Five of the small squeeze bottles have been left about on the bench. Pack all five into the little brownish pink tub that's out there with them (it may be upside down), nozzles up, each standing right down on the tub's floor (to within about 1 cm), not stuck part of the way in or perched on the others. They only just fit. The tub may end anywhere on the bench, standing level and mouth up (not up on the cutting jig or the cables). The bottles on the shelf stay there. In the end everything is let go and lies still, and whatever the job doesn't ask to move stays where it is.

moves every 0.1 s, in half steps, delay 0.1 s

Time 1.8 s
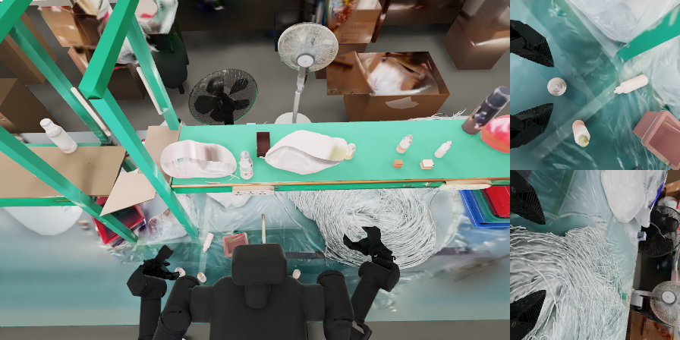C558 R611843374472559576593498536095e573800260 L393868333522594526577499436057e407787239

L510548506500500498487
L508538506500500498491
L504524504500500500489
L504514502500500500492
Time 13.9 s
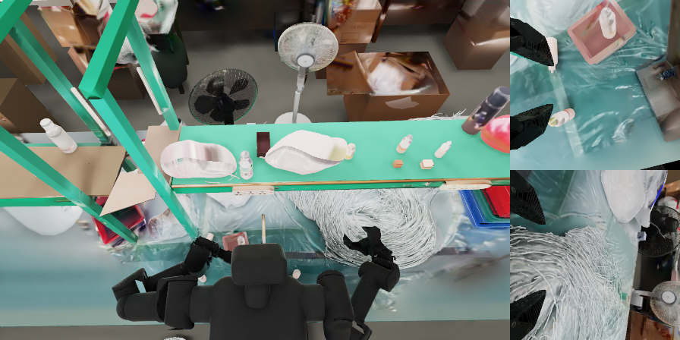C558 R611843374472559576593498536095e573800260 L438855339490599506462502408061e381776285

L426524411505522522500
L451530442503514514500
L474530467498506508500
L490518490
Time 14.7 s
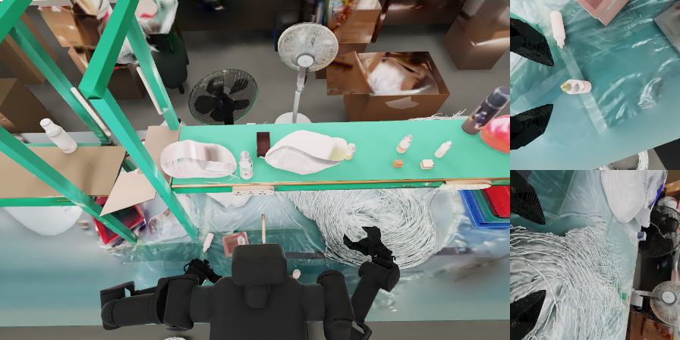C558 R611843374472559576593498536095e573800260 L425861326478597512450499413061e375767277

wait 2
L496518498500500500495
L494536498500500500495
L492550496500500500487
L492556498500500500489
L492550498498498500487
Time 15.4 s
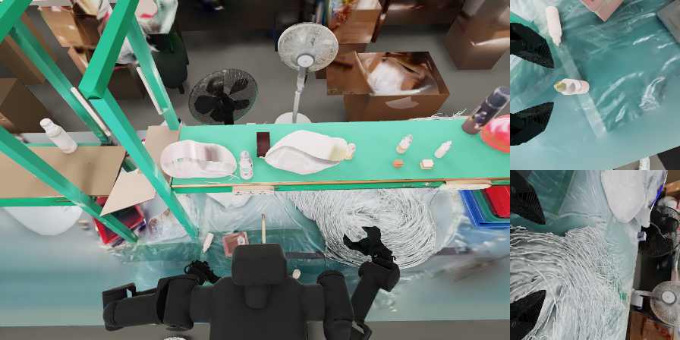C558 R611843374472559576593498536095e573800260 L424869326478597513450500413053e376769277

L494540500498498500492
L498524502500500500489
L498512502500500500492
L500506502500500500460
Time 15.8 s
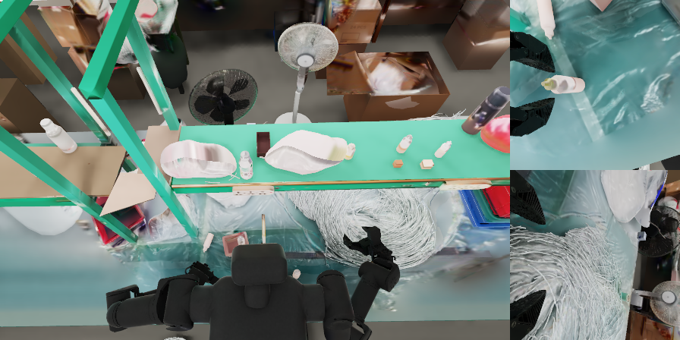C558 R611843374472559576593498536095e573800260 L423876326478597512450499413041e378772276

L500502502502500500461
L502500502502500500472
L500502498500500500482
L500502498500500500482
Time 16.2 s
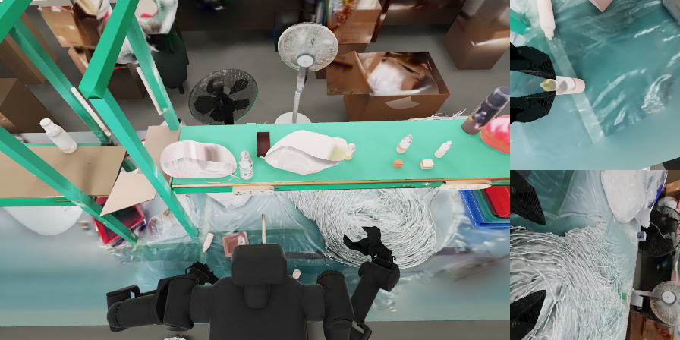C558 R611843374472559576593498536095e573800260 L423876326478597513450500413019e378772276

L500502498500500500482
L500486500
L502472500500504500490
L523444521500522500490
L542424542500536500490
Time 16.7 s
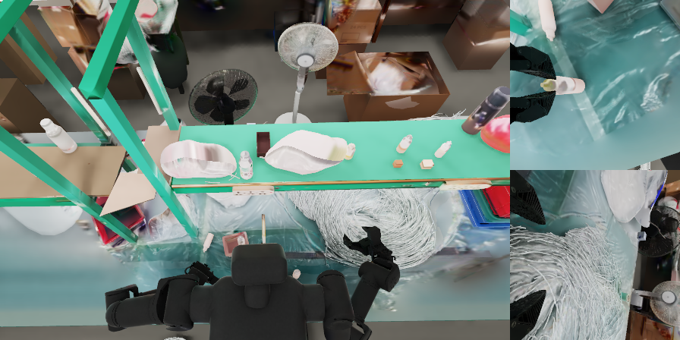C558 R611843374472559576593498536095e573800260 L424872326478597512447499415019e377771277

L567416575504550500490
L584418592504558500490
L595424606504560498490
L599428612506558498490
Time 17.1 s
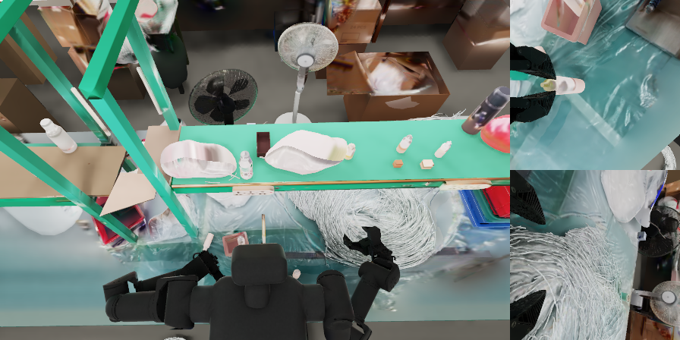C558 R611843374472559576593498536095e573800260 L438859337484597517420497440019e377769286

L597434616508558498490
L599438616506558498490
L587450606506554500490
L580460596506550500490
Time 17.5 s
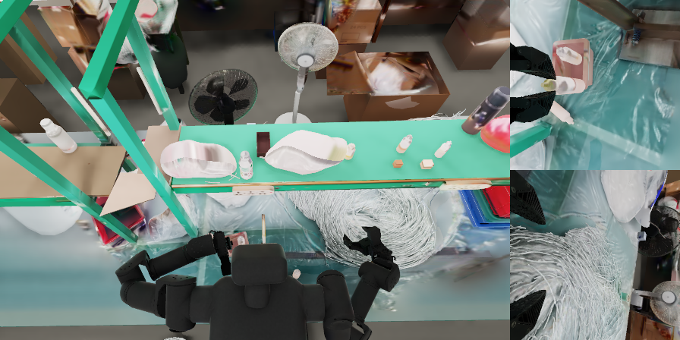C558 R611843374472559576593498536095e573800260 L458848356494597522402499479019e385774302

L551488562504532500490
L524506539504516500490
L505512514502506502490
L502502506
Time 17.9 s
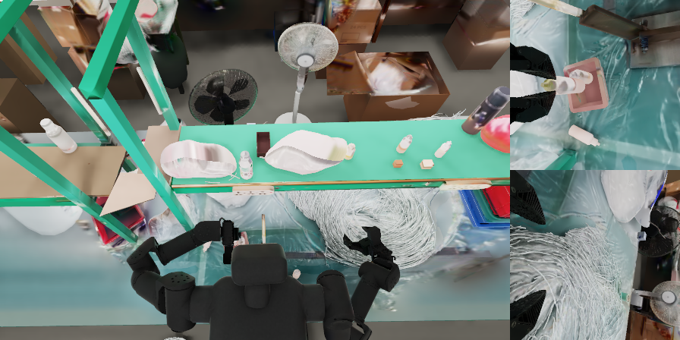C558 R611843374472559576593498536095e573800260 L467846366500597525400500499019e392775313

L500498504
L500498504
L500498504
L500498502
L498498502
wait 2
L500510502
L500522504
L500540500
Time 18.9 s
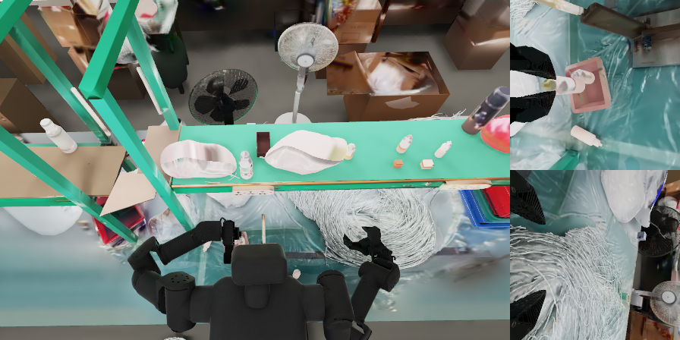C558 R611843374472559576593498536095e573800260 L467847367499597526400499499019e393776313

L500550496
L500554494
L500552494
L500558494
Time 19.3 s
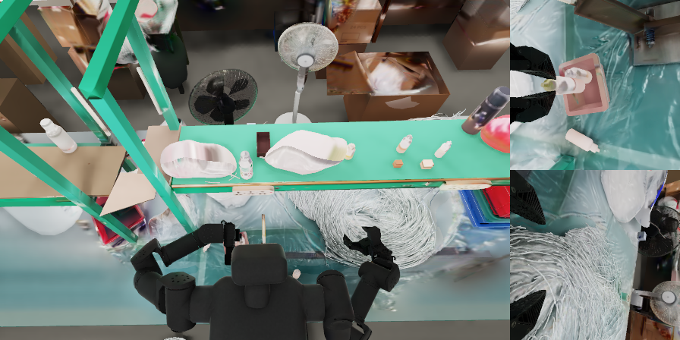C558 R611843374472559576593498536095e573800260 L467856368499596526400499499019e394778312

L502564494
L500564494
L500560494
L500546494
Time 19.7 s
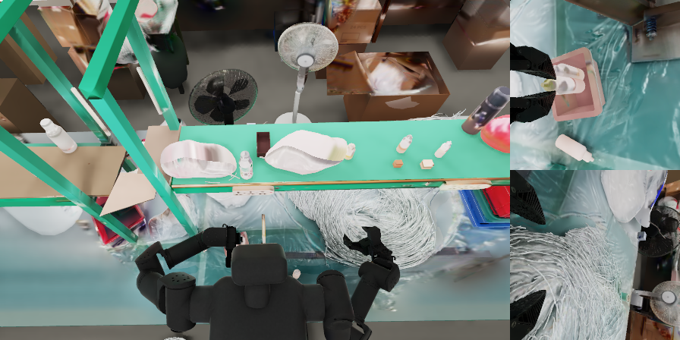C558 R611843374472559576593498536095e573800260 L467868368499596526400499500019e397781311

L502536494
L502522496
L500514496
L500508498
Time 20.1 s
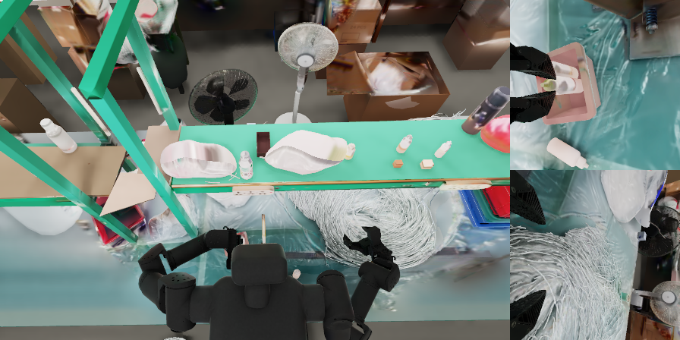C558 R611843374472559576593498536095e573800260 L467874367499597526400499500019e398783311

L500504498
hold
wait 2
L502502498498500500514
L502502498500500500511
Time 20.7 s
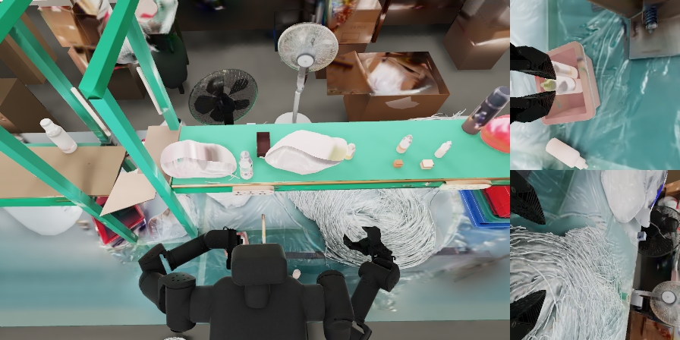C558 R611843374472559576593498536095e573800260 L467874367499597526400499499020e398783311

L500500500500500500509
hold
L500486498
L500472498500502500500
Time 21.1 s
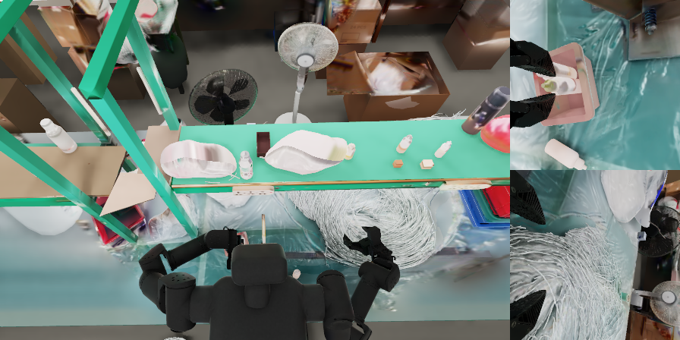C558 R611843374472559576593498536095e573800260 L467874367499597525400499499028e398783311

L518444491506512500507
L535422482510522500507
L576430460512536495520
L602448445514544495517
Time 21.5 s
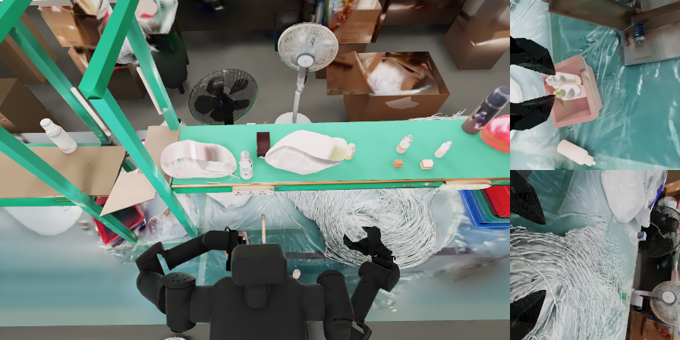C558 R611843374472559576593498536095e573800260 L472863363502596529401499511035e397781311

L621472432514548495524
L627482432514548493517
L627492432514546493511e558538503
L625494432514546493505e564538503
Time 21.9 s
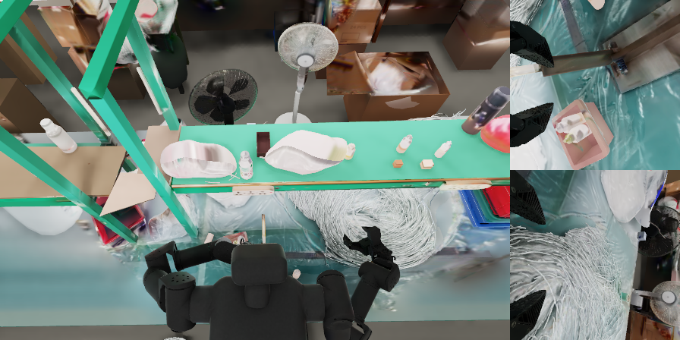C558 R611843374472559576593498536095e573800260 L495858352516592536409499542059e404785314

L627502426510544492500
L625504428510544490500
L621510434510544490500
L621514436510544490500
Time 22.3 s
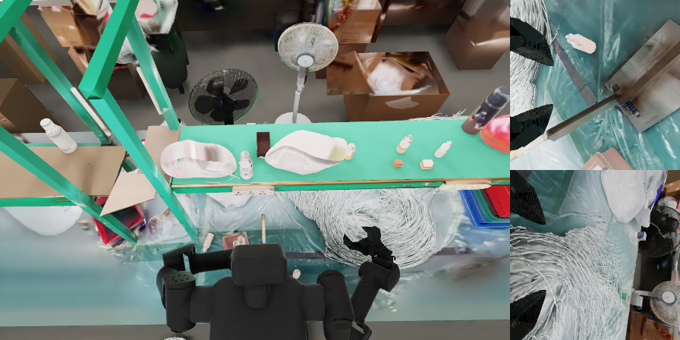C558 R611843374472559576593498536095e573800260 L520858338533587536427500568062e417791315

L608520445508540492500
L594526454506534494500
L557528477504520496500
L530528491502510498500
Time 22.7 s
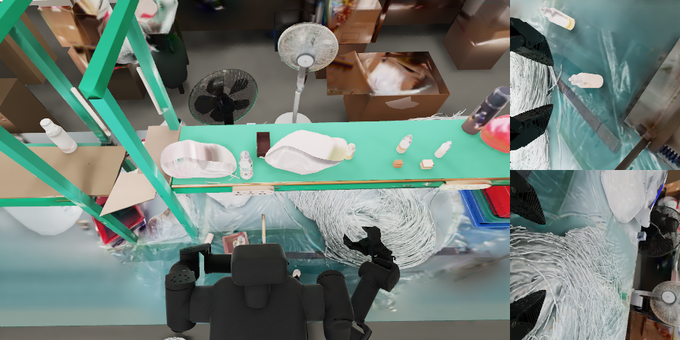C558 R611843374472559576593498536095e573800260 L541862328548583530447500585062e429793318

L510518502
L504506502
hold
hold
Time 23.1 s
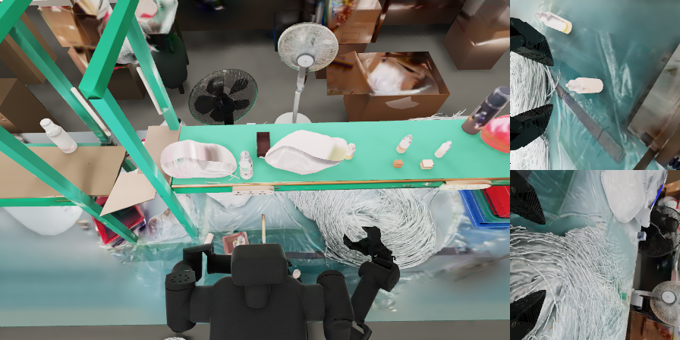C558 R611843374472559576593498536095e573800260 L543865327549582529449500586062e432793318

hold
L506516504500500500494
L510532504500500500494
L510546504500500500486
L512554503500500500489
L510548504500500502487
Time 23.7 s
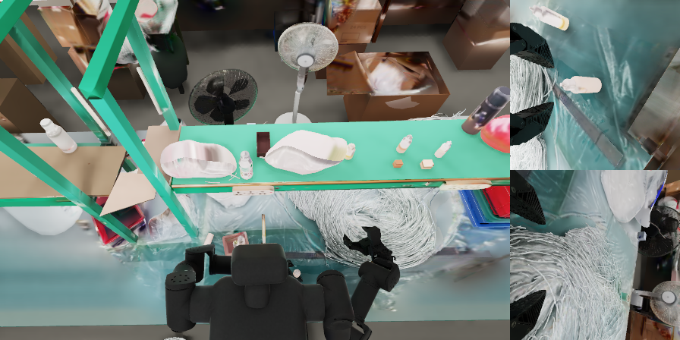C558 R611843374472559576593498536095e573800260 L545871329549582529449500586053e434793318

L508538502500500502492
L506522500500500500489
L502514498498500500492
L502506498498500500460
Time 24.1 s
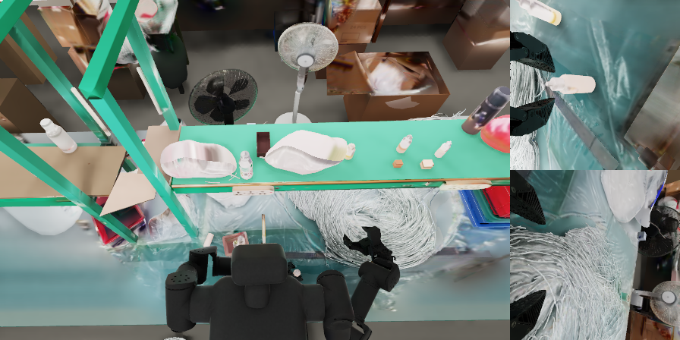C558 R611843374472559576593498536095e573800260 L547878330549582529450499586041e437794317

L502504500500500500461
L502502500500500500472
L500500498500500500480
L500500498500500500480
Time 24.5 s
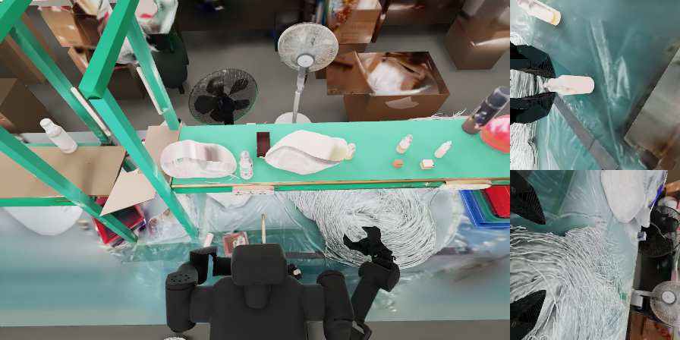C558 R611843374472559576593498536095e573800260 L547878330549582529450499586021e437794317

L500500498500500500480
L498486498
L496472500500498500490
L480436511500488500490
L465410522500480500490
L443392529500474496490
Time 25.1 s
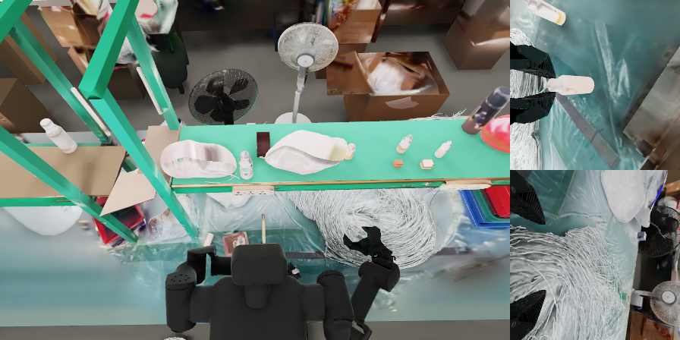C558 R611843374472559576593498536095e573800260 L544870330546583532445499583021e434794317

L423386534502468496490
L406392538502466498490
L402398537500466498490
L390412545500464498490
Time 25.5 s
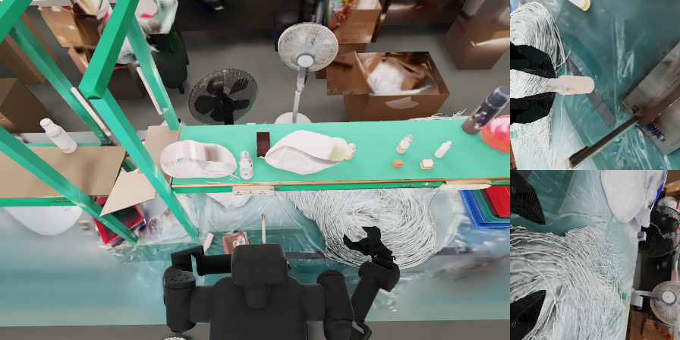C558 R611843374472559576593498536095e573800260 L527849336538583541428499569021e420792314

L386422547502462498490
L376438550502460500490e416478460
L372450548500460498490e416472454
L364472550500458498490
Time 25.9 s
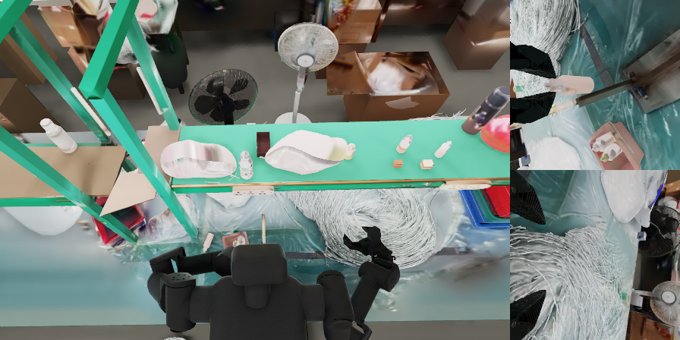C558 R611843374472559576593498536095e573800260 L504835345526583550412499547021e404788309

L360486552502456500490
L362512548502458502490
L364530546500458500490
L382550537498464500490
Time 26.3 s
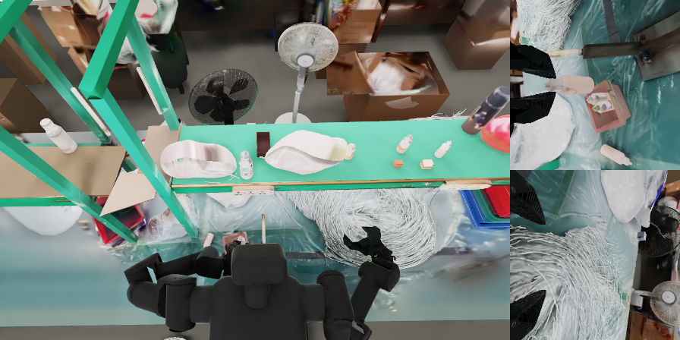C558 R611843374472559576593498536095e573800260 L477835355511582556402500519021e388779299

L399560533500468502490
L439554517500480502490e493502470
L470542505498490502490
L490522502
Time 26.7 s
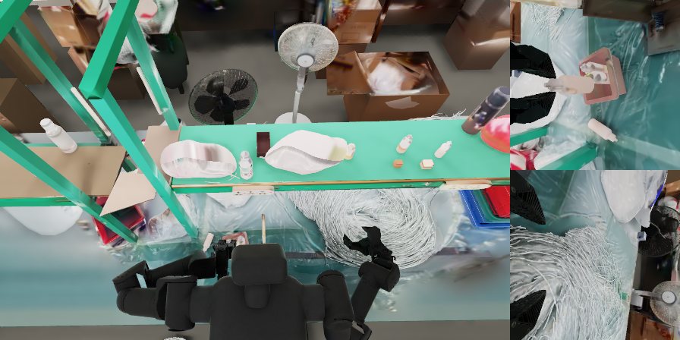C558 R611843374472559576593498536095e573800260 L461845360500582557400500501021e382775292

L496506504
L500498504
L500496504
L500496504
hold
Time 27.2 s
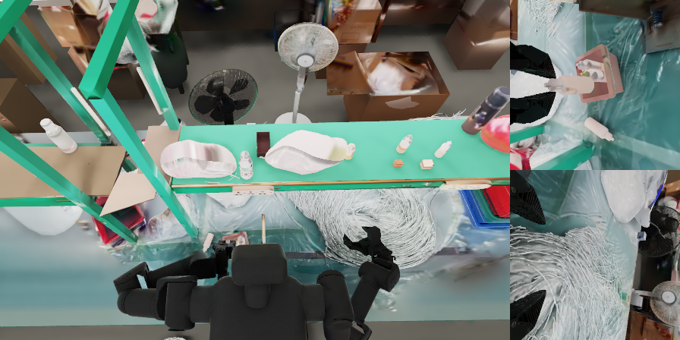C558 R611843374472559576593498536095e573800260 L460847361500583556400500500021e383776291

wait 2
L498522500
L498544498
L496558492
L500556492
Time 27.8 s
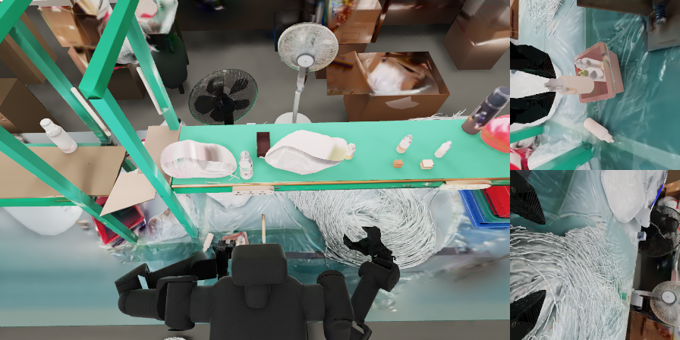C558 R611843374472559576593498536095e573800260 L460851362500582557400500499021e383777290

L500554494
L500552494
L500558494
L500564494
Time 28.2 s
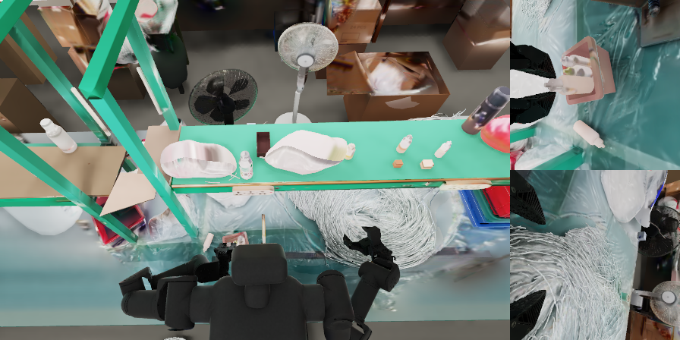C558 R611843374472559576593498536095e573800260 L460861362500582557400500499021e386781289

L500564494
L500562494
L500548494
L500538494
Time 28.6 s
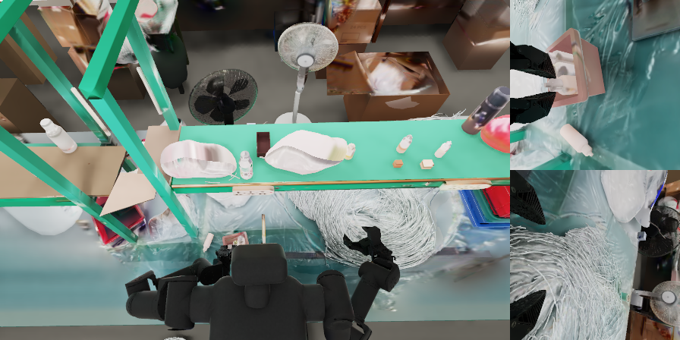C558 R611843374472559576593498536095e573800260 L460873362500582557400500499021e389784288

L500524496
L500514496
L500508496
L502504496
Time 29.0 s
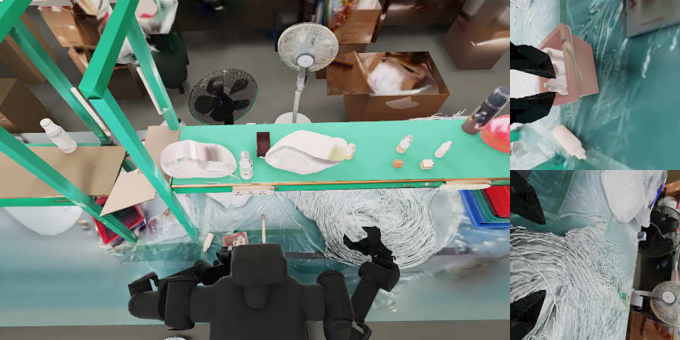C558 R611843374472559576593498536095e573800260 L459876362499582557400500499021e391786288

L502504496
L502502496
L500502496
L500502496
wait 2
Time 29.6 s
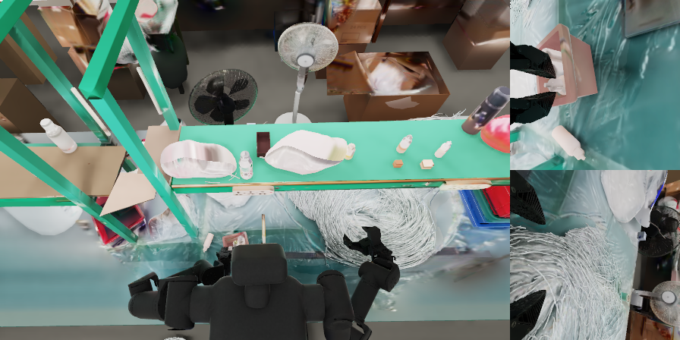C558 R611843374472559576593498536095e573800260 L460877361499582557400500499021e391786288

hold
L500500500500500500514
L500500500500500500511
L500500500500500500509
hold
L500486496
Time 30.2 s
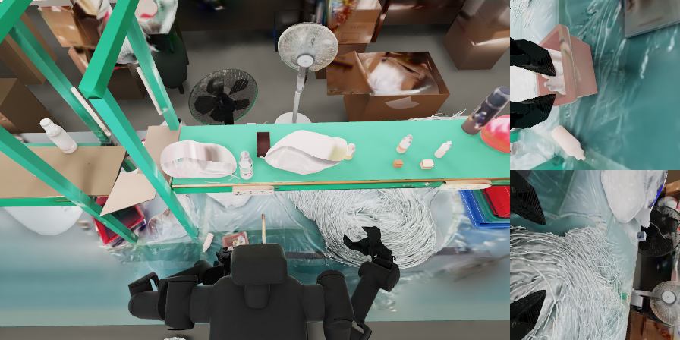C558 R611843374472559576593498536095e573800260 L460877361499582557400500499030e391786288

L500472494
L477446489506508500506
L455428484512514499506
L407468484518520499520
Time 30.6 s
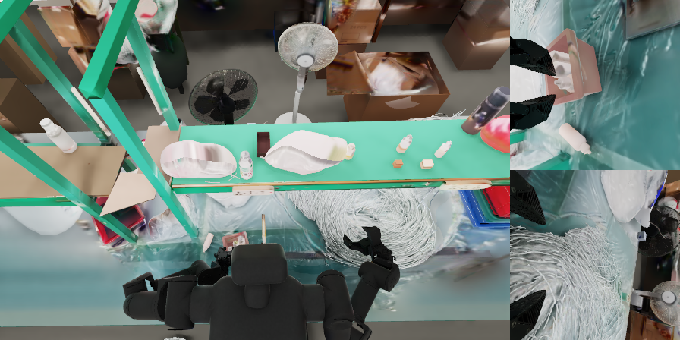C558 R611843374472559576593498536095e573800260 L457870359502581559400500503033e386781286

L379514483522526499518
L353558479520526503523
L361574480516526501515
L383576489512520501509
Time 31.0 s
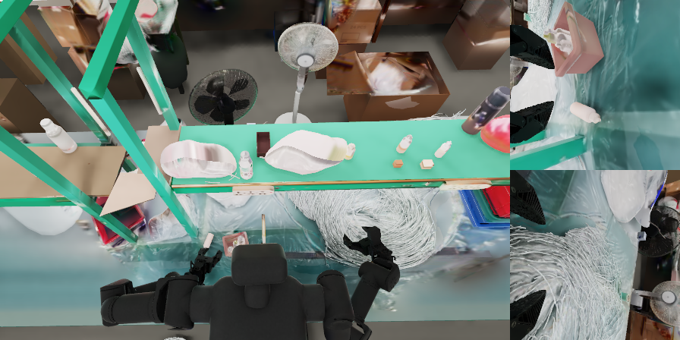C558 R611843374472559576593498536095e573800260 L436871358517569570403502522055e374766280

L406572498510514502500
L452554506506508500500
L476542507
L498518508
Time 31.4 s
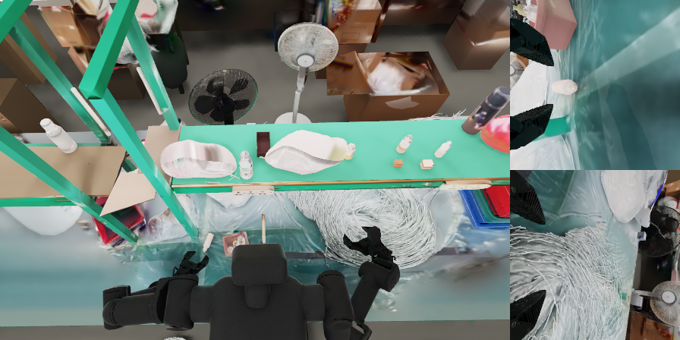C558 R611843374472559576593498536095e573800260 L421884358524566572405500532061e376768277

L500504508e506510492
L500498506e504506492
hold
hold
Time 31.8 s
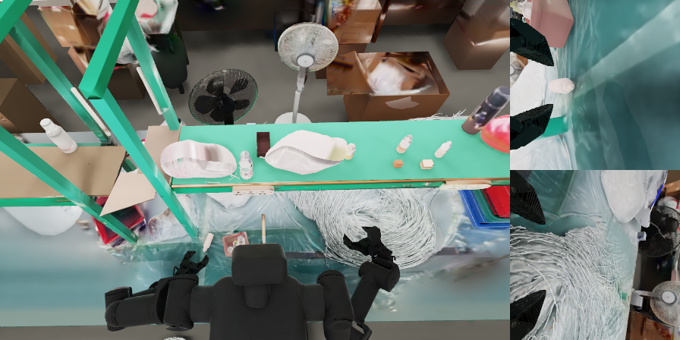C558 R611843374472559576593498536095e573800260 L420885358524565572405500531061e377770277

L502498504
hold
hold
hold
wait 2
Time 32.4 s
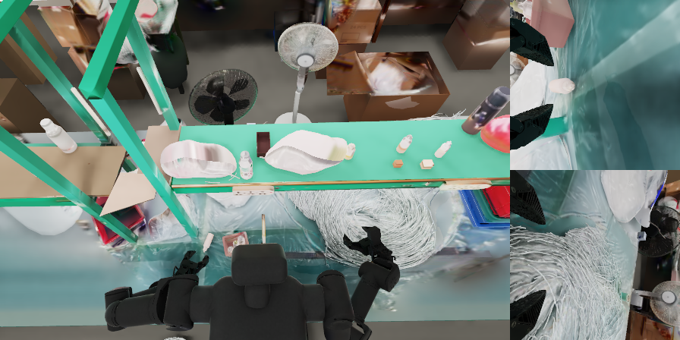C558 R611843374472559576593498536095e573800260 L421885359524565572405500531061e377771277

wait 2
L505516512502500500495
L509530524502500500495
L507540532500500500487
L504544534500500502489
L501538528502500502487
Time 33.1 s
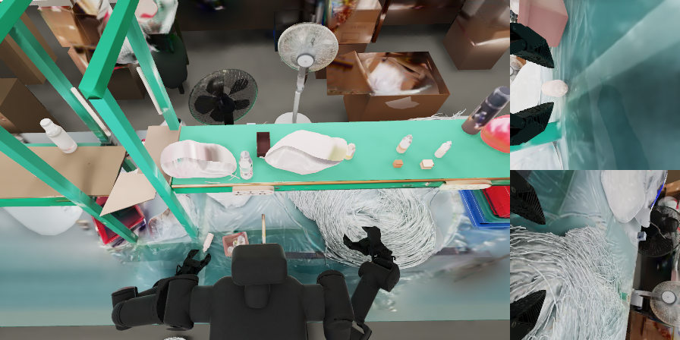C558 R611843374472559576593498536095e573800260 L423892362525565572405500532053e381777278

L501530520502500500492
L497518514500498500489
L497510512500498502492
L496504508500500502460
